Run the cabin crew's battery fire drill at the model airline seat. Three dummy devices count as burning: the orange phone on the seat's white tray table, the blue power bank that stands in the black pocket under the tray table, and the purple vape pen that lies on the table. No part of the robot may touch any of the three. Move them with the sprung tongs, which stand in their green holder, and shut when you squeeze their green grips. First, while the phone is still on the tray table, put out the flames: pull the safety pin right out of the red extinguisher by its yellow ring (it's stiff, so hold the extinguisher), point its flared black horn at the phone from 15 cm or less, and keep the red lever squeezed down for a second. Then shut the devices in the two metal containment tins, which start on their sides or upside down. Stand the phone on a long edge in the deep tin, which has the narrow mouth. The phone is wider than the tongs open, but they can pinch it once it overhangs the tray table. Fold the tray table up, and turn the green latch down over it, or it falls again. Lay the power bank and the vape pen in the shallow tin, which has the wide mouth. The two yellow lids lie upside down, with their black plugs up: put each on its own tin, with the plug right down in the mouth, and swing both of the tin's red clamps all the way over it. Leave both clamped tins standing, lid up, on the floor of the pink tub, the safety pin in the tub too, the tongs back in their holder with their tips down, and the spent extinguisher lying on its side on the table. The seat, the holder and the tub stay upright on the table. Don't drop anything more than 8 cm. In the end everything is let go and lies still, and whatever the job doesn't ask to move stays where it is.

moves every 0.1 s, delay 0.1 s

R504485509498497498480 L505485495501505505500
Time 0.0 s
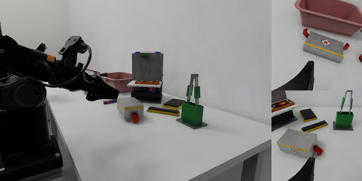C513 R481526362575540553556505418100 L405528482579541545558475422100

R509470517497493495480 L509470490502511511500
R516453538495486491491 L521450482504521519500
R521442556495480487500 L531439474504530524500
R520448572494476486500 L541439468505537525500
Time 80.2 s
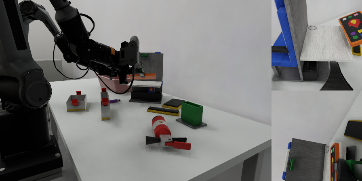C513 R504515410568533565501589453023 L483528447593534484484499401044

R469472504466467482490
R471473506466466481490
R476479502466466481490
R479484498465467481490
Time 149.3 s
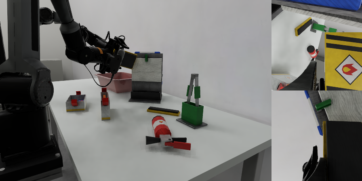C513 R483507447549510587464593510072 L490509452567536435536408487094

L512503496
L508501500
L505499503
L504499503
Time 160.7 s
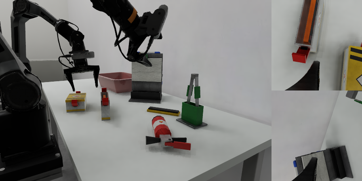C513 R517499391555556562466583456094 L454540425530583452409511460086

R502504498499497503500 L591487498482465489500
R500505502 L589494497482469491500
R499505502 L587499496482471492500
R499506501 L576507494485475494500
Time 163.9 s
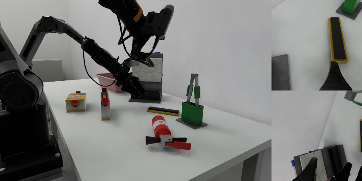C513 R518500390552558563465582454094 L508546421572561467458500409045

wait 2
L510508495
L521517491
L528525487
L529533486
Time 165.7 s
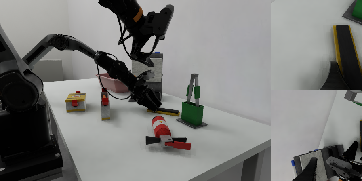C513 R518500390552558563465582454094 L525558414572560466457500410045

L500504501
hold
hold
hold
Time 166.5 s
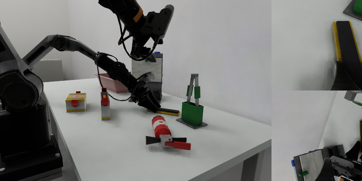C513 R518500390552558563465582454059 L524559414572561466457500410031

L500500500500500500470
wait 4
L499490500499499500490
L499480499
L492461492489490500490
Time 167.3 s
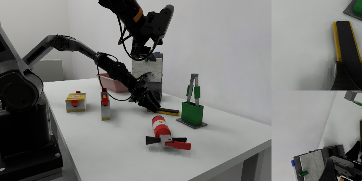C513 R518500390552558563465582454055 L524559414572561467458500409031

L485443485480483500490
L476433480469475500490
L471431480463471500490
L467436486462470500490
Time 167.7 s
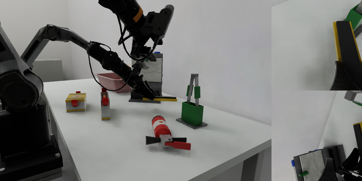C513 R518500390552558563465582454055 L519543408577556469476480405031

L476457494472479499490
L473458498471479498490
R489498508502495501500 L465456503467478498490
R478496516504489501500 L456449505461474497490
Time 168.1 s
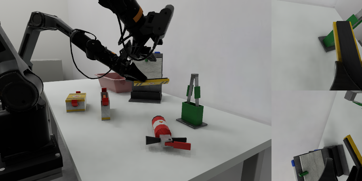C513 R518500390551558563465582454055 L510527405584547474503447415031

R460493530507479502500 L451446510457474496490
R445489541510472503500 L448448516456474495490
R435486547511468504500 L445455524455475494490
R430485549512466504500 L443459529455476493490
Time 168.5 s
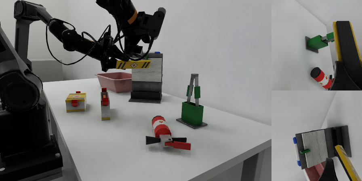C513 R506498399534554577473584452055 L493510407592534481521415451031

R430484548512466504500 L441464535455478492490
R431484548513466504500 L441467539455479491490
R440486543511469504500 L446474541459482491490
R447486538510473504500 L451480541463484491490
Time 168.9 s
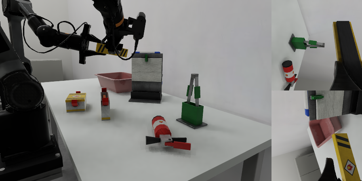C513 R486494413503546589486588455055 L477499415597521491521402498031

R461488527508480503500 L462486533472488492490
R471490520507486502500 L472490526479492494490
R483493511505492502500 L484494516489495496490
R491495506503496501500 L492497509496497498490
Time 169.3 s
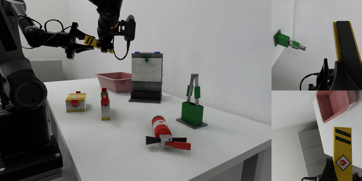C513 R471491423478538590494591460055 L463493427599511500510408537031

R496496502 L497499505
R498497502 L498499505
R498497501 L498499504
R497497501 L498499504
R498498501 L499500504
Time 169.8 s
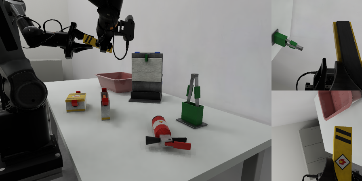C513 R471491424476537590495592461055 L462492428600510501509409539031

R498498501 L499500502
R499499500
hold
hold
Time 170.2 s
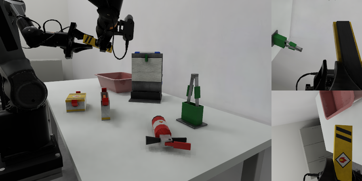C513 R470490424475536590495592462055 L461492429600509502508408539031

hold
hold
R499503507499500499500
R497505515498501498500
R497508520
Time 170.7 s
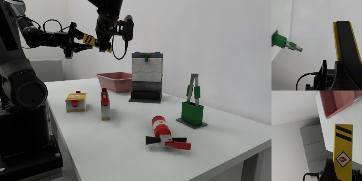C513 R469490425475536590495592461055 L461492429600509502508408539031

R499509522
R500508519
R501507517
R502504511
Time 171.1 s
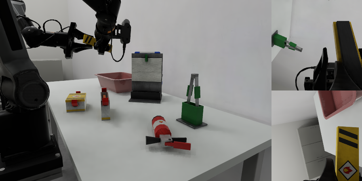C513 R467493432475538589496592460055 L461492429600509502508408539031

R503502506
R504500503
R504500502
R504500502
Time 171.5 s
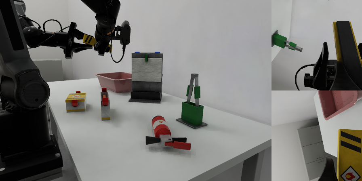C513 R467494434475537589496592460055 L461492429600509502508408539031

R503501501
hold
hold
hold
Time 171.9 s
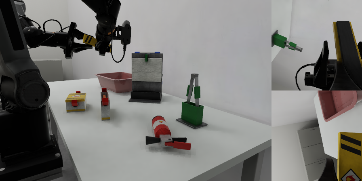C513 R468494434477538590496592460055 L461492429600509502508408539031

hold
R499500500500500500460
R500500500500500500460
R500500500500500500461
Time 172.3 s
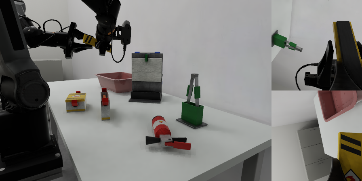C513 R468494434477538590496592460039 L461492429600509502508408539031

R500500500500500500469
R500500500500500500469
R500500500500500500469
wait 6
L500500500500500500524
L500500500500500500524
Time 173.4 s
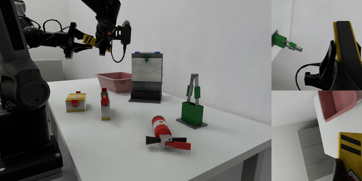C513 R468494434477538590496592460031 L461492429600509502508408539033

L500500500500500500519
hold
hold
hold
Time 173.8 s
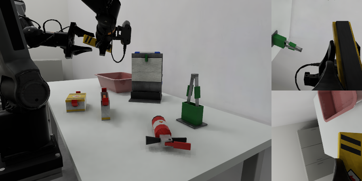C513 R468494434477538590496592460031 L461492429600509502508408539053

hold
L487500500
L474499499
R500505497498495494490 L470510503505503506500
R500509494497491488490 L473520507511505512500
R501518489494483477490 L489535511518510520500
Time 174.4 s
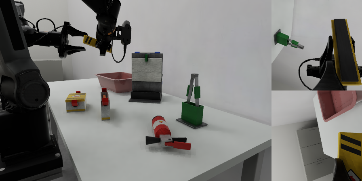C513 R468495434476539589499591459031 L454492429599511500511407536053

R501524484492477469490 L503545511522516525500
R503529481491474464490 L506546512522521525500
R503531480490472462490 L502542511520525523500
R504531479490472462490 L493532508517528519500
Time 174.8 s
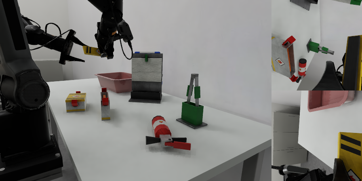C513 R467502430471555578539581457031 L453506434592538491538408512053

R504531479490472462490 L487525507515531515500
R503531480490472461490 L483514504511529510500
R505531481490472461490 L482506501508528506500
R508530482491472460490 L485500499504521503500
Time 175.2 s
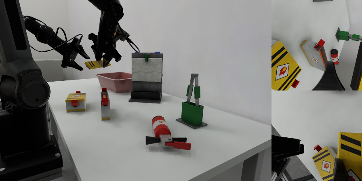C513 R467513422476575562580551470031 L449515438578556472553417483053

R509529481491473460490 L487497498502516501500
R508529480491473460490 L493497499501509500500
R508527481492473460490 L497497498500505500500
R509523483493476463490 L499497499
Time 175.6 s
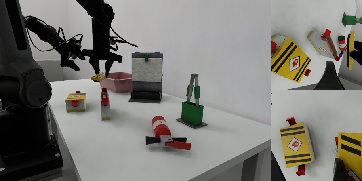C513 R468525416493588547599510497031 L444516437572558461551419472053

R509519486495478467490 L500497500
R508518491497485477490 L501496500
R506518496500492486490 L501497500
R504511499501497493490 L501497499
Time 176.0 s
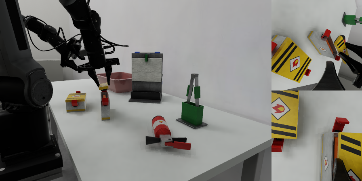C513 R470533411511591541595479521031 L444516438572558461551418472053

R503505500501499497490
R503502500
R502502500
R502502500
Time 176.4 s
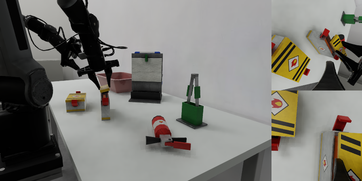C513 R471534411513590541594476523031 L444515437572558461550418472053

R502502500
R502501499
R501501499
hold
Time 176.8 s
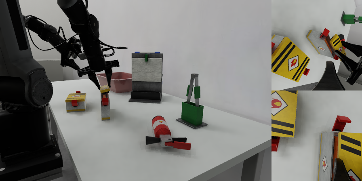C513 R471535411513590542594475523031 L445515437572558460550418472053

hold
hold
hold
R500504500
R500508500501500499490
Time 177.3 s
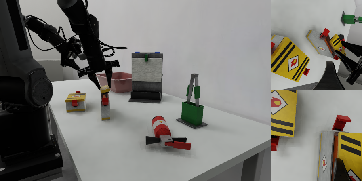C513 R471535411514590542594475523031 L445515438572558460550418472053

R500511500
R500511500501500498490
R499507501
R499503501
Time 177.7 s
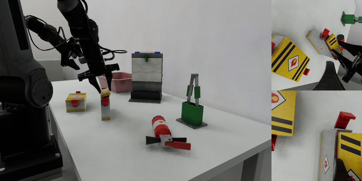C513 R471538410515589542594473522031 L445515438572558460550418472053

hold
hold
R497501500
R495501500
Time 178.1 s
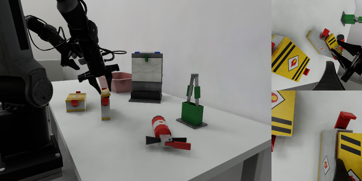C513 R471539410516589543594473522031 L445515438572558460550418472053

R494500499
R494501498
R495502498
R495503498
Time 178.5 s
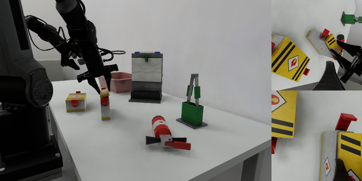C513 R471539411516589543594472522031 L445515438572558460550418472053

R496503498498499505490
R498504497496499510490
R498504498495499513490
R499504498495500516490
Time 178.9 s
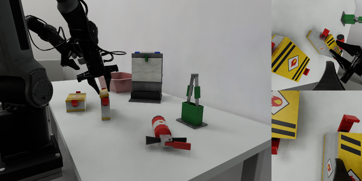C513 R470539411512590543595477523031 L445515438572558460550418472053

R499504498495501516490
R499504499496500516490
R498503500497500512490
R498502502498500507490
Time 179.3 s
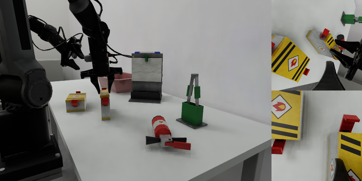C513 R470539411498592540597492522031 L445515438572558460550418472053

R498502503498500504490
R499502503
R498503501501500503490
R498504500503500503490
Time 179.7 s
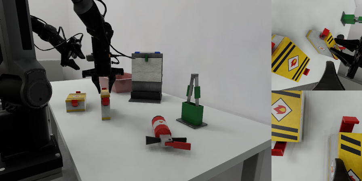C513 R471539412495592539597495522031 L445515438572558460550418472054

R498505500505500503490
R498505499506500503490
R499505498504500502490
R499504497
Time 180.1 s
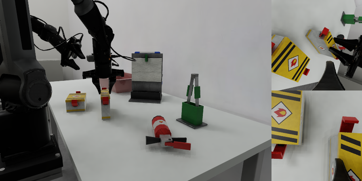C513 R471540413493589544598496522031 L445515438572558460550418472054

R498503497
R498503497
R498503497
R498503497
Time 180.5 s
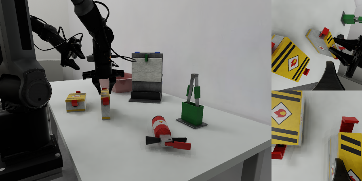C513 R471540413493589546598496522031 L445515438572558460550418472054

R498503497
R498503497
R498503497
R498503497
R498503497499500501516 L504504500504507499460
R498503497499500501516 L508508500507514499460
R499489490499499501513 L515515498515527497462
R501473484 L520520496519536496482
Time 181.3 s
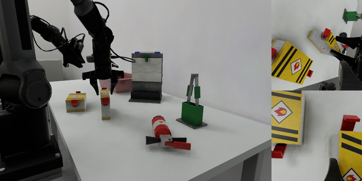C513 R471541412493589545598497522045 L446517438568560457547420463011

R508472459494501501500 L523524495522543495500
R514478437490503502500 L523526495524546495500
R517494427486501499500 L522527496525547495500
R514508426484498497500 L522528497525546496500
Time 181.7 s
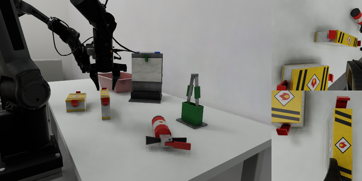C513 R474534399493592540598499519046 L454525437548569446518431430000

R508515444487497497500 L521528498525546496500
R505516461491498498500 L520528496525547496500
R502509480496499499500 L517525495523543497500
R502502492 L515523496521539497500
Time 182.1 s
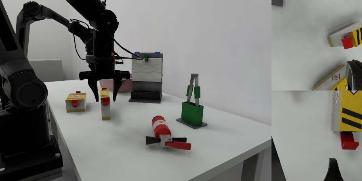C513 R477539381494596526598501521046 L463534438525582448474454415000

R503498498 L510518497516530498500
R503497500 L507514497512523499500
R502497500 L502508497507514500500
R502497500 L499504497503507500500
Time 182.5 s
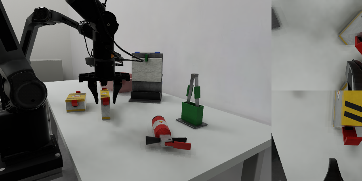C513 R477539380494596526598500521046 L467540438512590458447470421000

R501497500 L497502497501504501500
R501498500 L497501497
L497501497
L497501496
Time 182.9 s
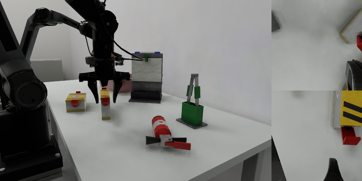C513 R477539380495596526598500521046 L467540438510591459444471422000

L498501497
L499501498
hold
hold
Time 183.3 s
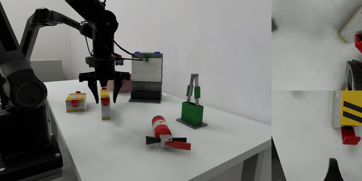C513 R477539380495596526598499521046 L466541438509591459443471423000

hold
hold
R500499500500500500460
R500499500500500500460
R500499500500500500470
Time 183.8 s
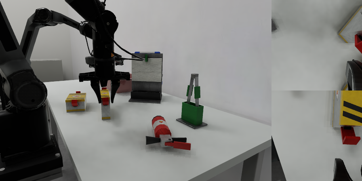C513 R477539380495596526598499521021 L466541438509591459443471423000

R501500500500500500490
R500500501
R500500500
hold
R499509503 L500508497
R499517505 L500517494499499500500
R497520508 L501519490
